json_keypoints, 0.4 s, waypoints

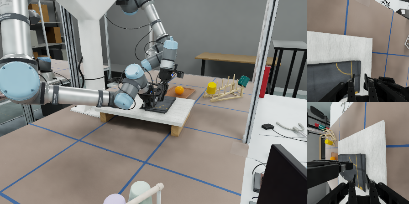R 481 -116 156, -5 66 -75, 4 -75 -66, 35. L 518 -69 174, -4 -32 -95, 10 -95 31, 35. Camera 956 -1087 603, -40 84 -37, 90 43 1
{"right": {"points": [486.1, -195.1, 246.2, 479.4, -95.5, 174.4, 481.7, -136.2, 138.3]}, "left": {"points": [522.4, -31.3, 288.1, 520.2, -95.0, 182.8, 515.0, -43.4, 165.8]}}

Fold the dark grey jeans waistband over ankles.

{"right": {"points": [489.5, -234.0, 342.1, 483.0, -134.1, 270.6, 485.5, -175.2, 234.1]}, "left": {"points": [526.6, -10.4, 393.1, 524.2, -74.0, 287.7, 519.2, -22.2, 270.8]}}
